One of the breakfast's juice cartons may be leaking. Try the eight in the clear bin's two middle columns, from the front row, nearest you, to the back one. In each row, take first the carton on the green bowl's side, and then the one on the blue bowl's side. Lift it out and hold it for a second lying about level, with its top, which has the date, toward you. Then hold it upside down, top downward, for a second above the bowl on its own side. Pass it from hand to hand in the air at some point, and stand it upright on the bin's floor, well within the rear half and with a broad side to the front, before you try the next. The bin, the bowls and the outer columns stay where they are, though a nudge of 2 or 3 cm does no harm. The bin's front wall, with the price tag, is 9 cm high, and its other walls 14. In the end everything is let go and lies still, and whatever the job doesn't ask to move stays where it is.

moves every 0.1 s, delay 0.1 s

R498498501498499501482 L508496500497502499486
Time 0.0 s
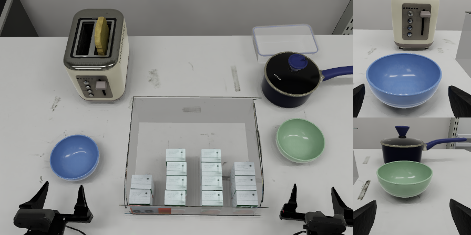C560 R584706316514513598599495487088 L427703318506514599600496495088

R497495503496498503482 L515491500494504499486
R495491505494496504490 L523483500493505498493
R492489506494495506500 L527480500491506498500
R491488507493494507500 L529480500489506497500
R490489508492494507500 L529480499489505497500
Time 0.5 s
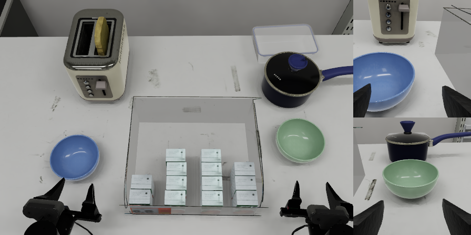C560 R582703318508522597600499492070 L438698318517526595599492485075

R488488510491493508500 L530482499488504498500
R488488510490493508500 L529483499487503498500
R486488510490493509500 L530486499486503499500
R486489510490493509500 L531488498486503500500
R485489511490493509500 L532491497486502501500
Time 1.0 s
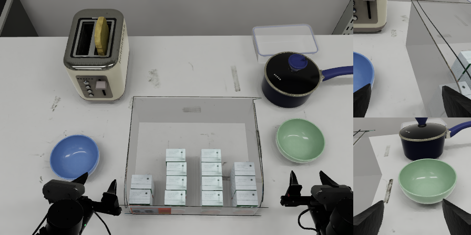C560 R577696323495537593599510501070 L454690318526546585596486478075

R483489512490493508500 L533492497487501501500
R482490512489493508500 L533493497487501502500
R482491512489493509500 L532494497488500502500
R481491512490493509500 L532496497488499503500
R480491512490493508500 L533496497489499503500
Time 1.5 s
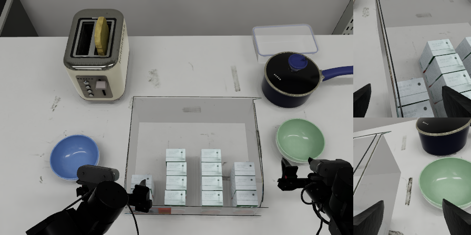C560 R569691329480550584597523509070 L472688316528565571596484476075

R479491512490493508500 L533498497489498503500
R479492512489494508500 L533500497489498503500
R479493512489494509500 L532502497489498503500
R480493512489494509500 L533503496489498503500
R479493511490493508500 L534504495489498503500
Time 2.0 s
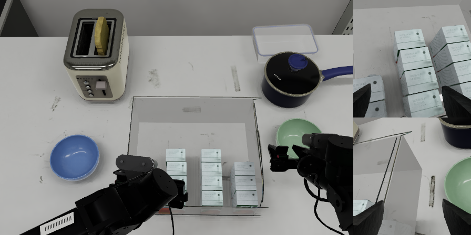C560 R560687336465560572592537513070 L489688315524578558597484480075

R479493511490493508500 L534504495489498503500
R480493510490494508500 L532504495489497503500
R481494510489494508500 L530504495490497503500
R482495509489494508500 L525504495490497504500
R482495508489494507500 L521503496490497504500
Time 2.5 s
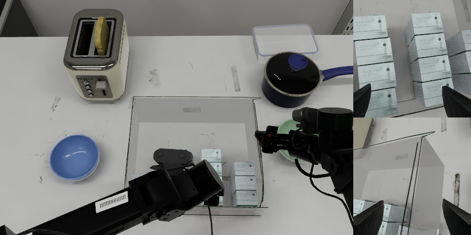C560 R551683342452566558585550515070 L506690313520588544598485486075

R484496507489494507500 L516503497490497504500
R485497506489495507500 L513503497490497505500
R488498504489495507500 L509503497491497505500
R489498503490495507500 L507504497491497505500
R491498502490495507500 L505503497491497505500
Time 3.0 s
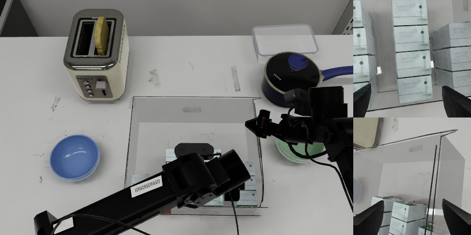C560 R545680346441568543579561512070 L515691312514594531599487493075

R493499502490495506500 L504503497491497506500
R494499502491495505500 L502503498492497506500
R493500502492495505500 L502504498493497506500
R493499502493496504500 L502504498494498505500
R494499503494497504500 L502504498495498505500
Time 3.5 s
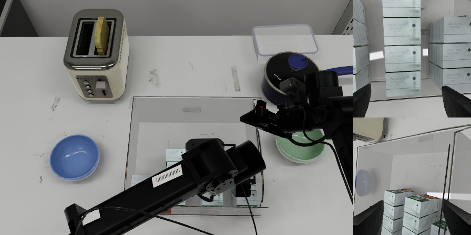C560 R541679348433568530573568509070 L520691311509598520600491498075

R496500501496498503500 L500503499497499504500
R498501500498498502500 L497503500498499503500
L497502500
L498502501
L498502501
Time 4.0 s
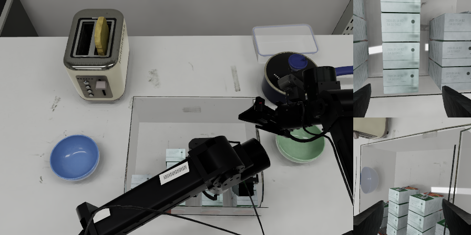C560 R540679348431567526571570507070 L520691311507598516600493500075

L498502501
L498502501
hold
hold
hold
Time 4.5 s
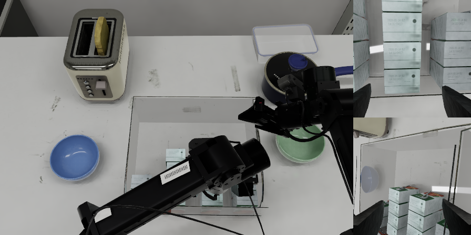C560 R540679348430567525570571508070 L520692311506599515600494500075

L499509499500501502500
L499518497499501504500
L500522497498502504500
L501523497499502503500
L502523497
L503520499
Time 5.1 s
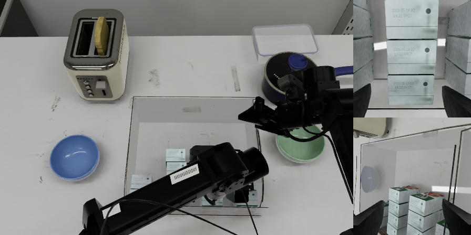C560 R540679348430567525570571508070 L518703309497599512600503499075

L504514501501501497489
L503510501501500497489
L503504501501500498469
L503498500501500498474
L501497500501500498487
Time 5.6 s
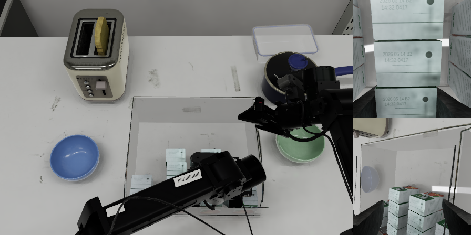C560 R540679348430567525570571508070 L519710309498599512600502499051

L501497500500500499490
L501497500500500499490
L501497500500500499490
R499499500500501501500 L501490500
R497498500500501503500 L501482500
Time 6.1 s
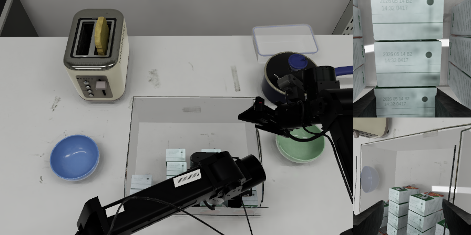C560 R540679348430567525570571508070 L519709309499599513600502499050

R495496500500502506500 L500472499
R494493500500502507500 L499467499
R494491501500502508500 L495465498501500497490
R493492501500502509500 L492466498502500494490
R493492501499502510500 L491464503508501492490
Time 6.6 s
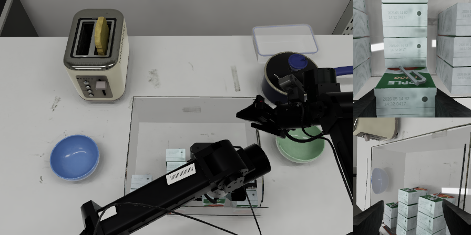C560 R538677348424560526563577506070 L519695309503599513600498499050

R492490501499501510500 L491463508513502491490
R492489501500501510500 L491467516519502492490
R492489500500501510500 L494472521522502492490
R492488500499501510500 L497475525524502494490
R492488501499501510500 L499476526524502494490
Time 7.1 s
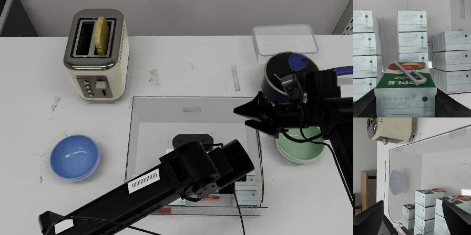C560 R534673348416548527551586504070 L513681314513593535599488495050

R492488501499501510500 L500477528525502495490
R492488501499500510500 L500477529525502495490
R492488500499499510500 L500477530526501495490
R492488500499499510500 L500477530526500495490
R492488500499499510500 L501477530526499496490
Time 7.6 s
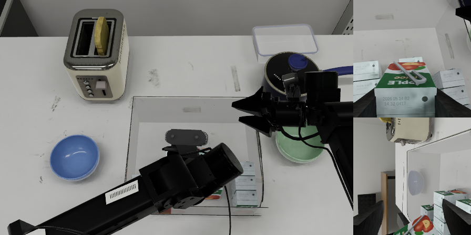C560 R531668349410535526537593501070 L512674325519575564598487486050

R491487500499499510500 L501477530526499496490
R491488500498498509500 L501477527527498496490
R492488500498497509500 L501475525527497496490
R492490500498497508500 L500475522527496496490
R491492501498497508500 L500475519526496497490
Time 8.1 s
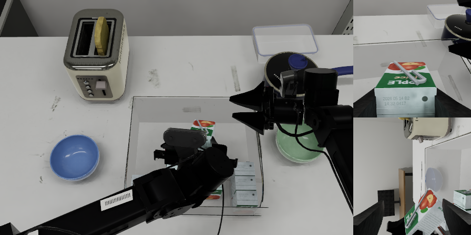C560 R528663349405522523523597500070 L511670336520547586598492482050

R490493502498497508500 L499476516525495497490
R491493502498496507500 L499476513524494497490
R492495502499495507500 L499477510522493498490
R492497502499495507500 L499478508521493498490
R492497502500493507500 L499482506519493499490
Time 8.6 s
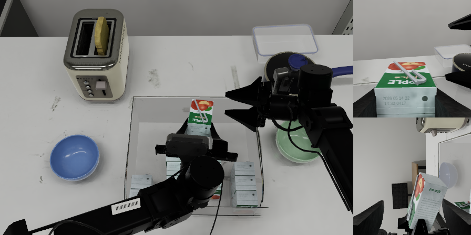C560 R524661350402511516511599498070 L511665342512515598599499488050

R492497501500492507500 L499483505518494499490
R492496500500491507500 L499482504517495498490
R492495500500491507500 L499483504516496498490
R495497500500494504500 L499486502511498498490
R498499499 L500489500506500498490
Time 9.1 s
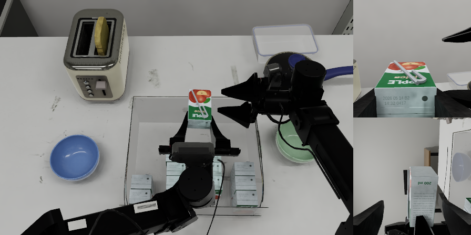C560 R521660351400501504501600498070 L510661344503492600600503497050

L500491499503501498490
L502494499502502498490
L502494500502502498490
L502494500502502498490
L502495500502502498490
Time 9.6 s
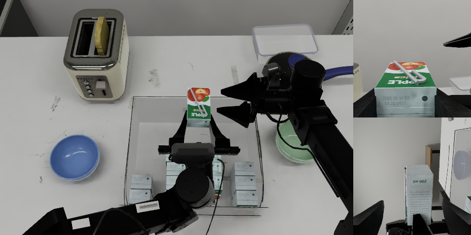C560 R521659350400500502500600498070 L510660344502489599600502498050

L502496500
L501497500
hold
hold
hold
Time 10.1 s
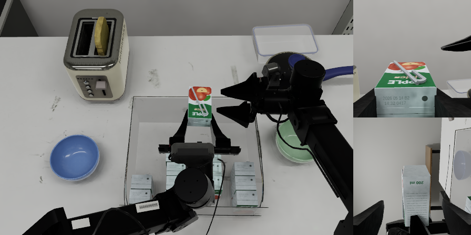C560 R521659350400500502500600498070 L510659344503488599600501497050

R489501499
R479501498499501501500
R472500499
R472497502
R478498503501501500488
R484500504500501500488
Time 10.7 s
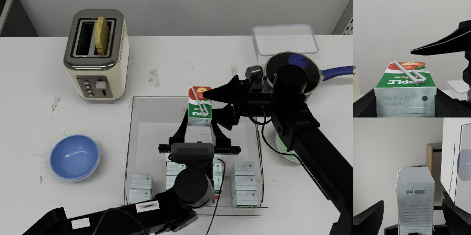C560 R510660349400499502499600498067 L510659344503488599600501497050

R493499504500502500461
R498499503500502500466
R501499503500501500480
R501499503500501500490
R501499503500501500490
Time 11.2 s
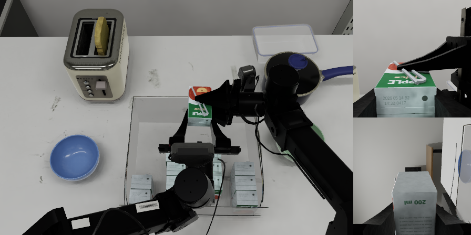C560 R507660349400500502499600497035 L510659344503488599600501497050

R501499502500501500490
R500500502 L500501499500500500533
L500501499500500500534
L500503499499499501523
R500497499 L500507499498499503505
R505497504507500500490 L500506496496499503500
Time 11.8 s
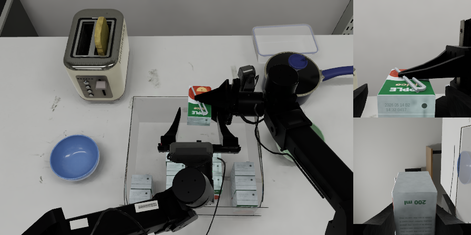C560 R507661350400500503500600496035 L510657344503486599600499496082

R509496510512500500490 L500503493495499502500
R514494517514503499490 L500499492494500500500
R517492521514507498490 L499498493495500500500
R524494518515508498490 L499500493495499500500
R530499515516509498490 L500501494495499500500
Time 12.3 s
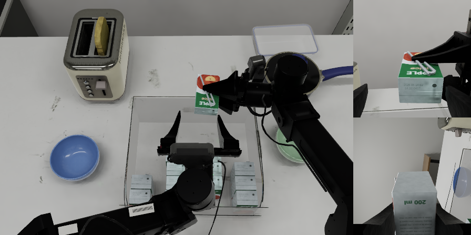C560 R513658357400500509501599513035 L510657342503493600600501497082

R535504509516509497490 L499500494496500500500
R535505503517508496490 L499499494496500500500
R535506498518507496490 L499498494496499500500
R535509496518507496490 L499499493496499500500
R534509494518507495490 L499500496
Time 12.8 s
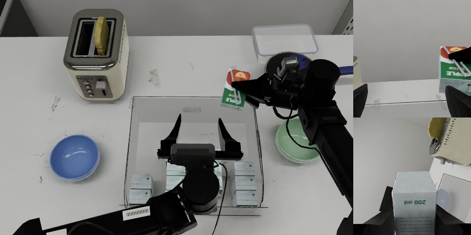C560 R530661361403501525510593535035 L510656339503499600600501497082

R533508493519507494490 L499501498
R533508492519507494490
R533510492518507493490
R533510492518507493490
R533510491518507492490
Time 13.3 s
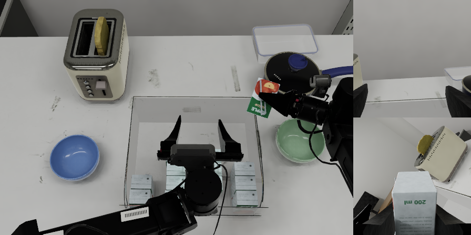C560 R547666359408502539525580555035 L510656338503501600600501497082

R533510492518508492490
R532509492518508491490
R530508492517507491490
R528508492517507490490
R524507493517507489490
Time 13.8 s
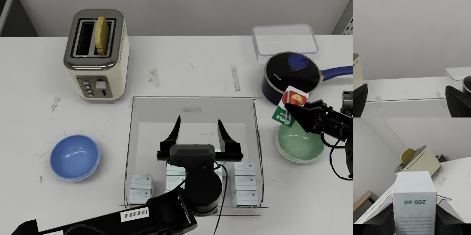C560 R565671357416502554544561566035 L510656338503501600600501497082

R519506494516507489490
R516505495516507489490
R514504497515508489490
R512502498515508488490
R510501498514507488490
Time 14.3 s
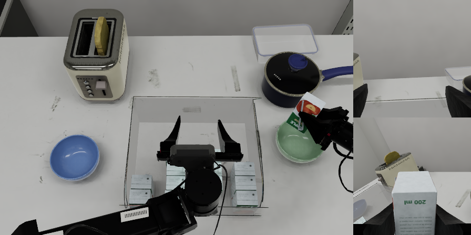C560 R574675355424501565561536571035 L510656338503501600600501497082

R508502498513507488490
R507502498512507489490
R506501499511506489490
R506501499510506490490
R507501499509505492490
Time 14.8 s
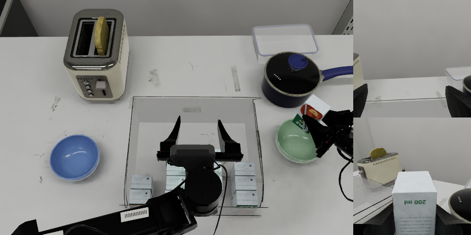C560 R577676354431501573572513568035 L510656338503501600600501497082

R507501499507504493490
R504500499505502495490
R501500499503501498490
hold
hold
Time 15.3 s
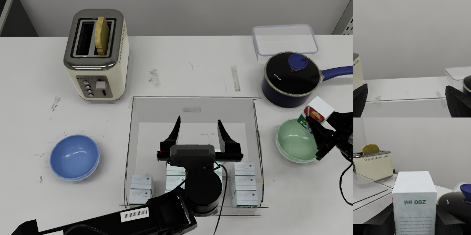C560 R580676354435500576576502565035 L510656338503501600600501497082

hold
hold
hold
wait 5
R492497500496498503490
R484494500492496506490
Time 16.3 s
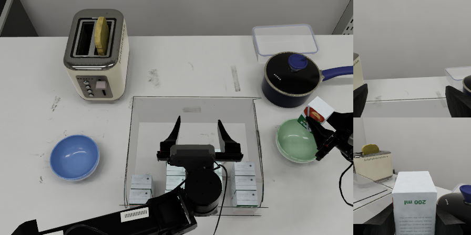C560 R579676354435500576576502565035 L510656338503501600600501497082

R473490500488494509490
R467488501486493511490
R464488501484492513490
R465489501482492514490
R465489500482493513490
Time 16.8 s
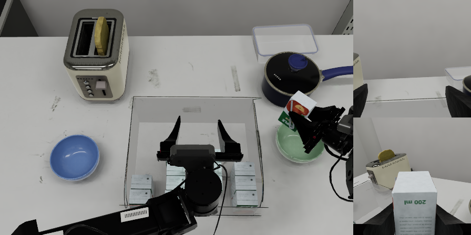C560 R565671354427504568567526570035 L510656338503501600600501497082

R464490500482493512490
R463491500481493512490
R463493501481492512490
R464495501480492511490
R464495500481493511490
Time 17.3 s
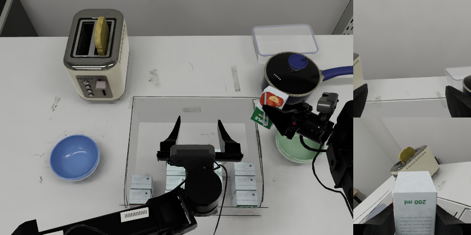C560 R548667354418507557550557565035 L510656338503501600600501497082

R463494500481493510490
R463493500481493510490
R463494500480493510490
R463494500480492510490
R465494500480492509490
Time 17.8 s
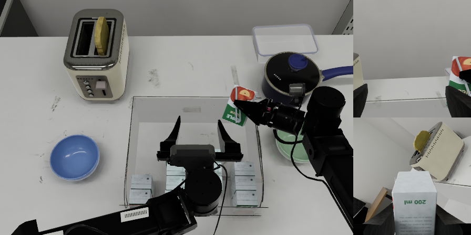C560 R530664354411509544532582548035 L510656338503501600600501497082

R467494500480493508490
R472495499480493508490
R476496499480493509490
R480497498480492509490
R482495497481491508490
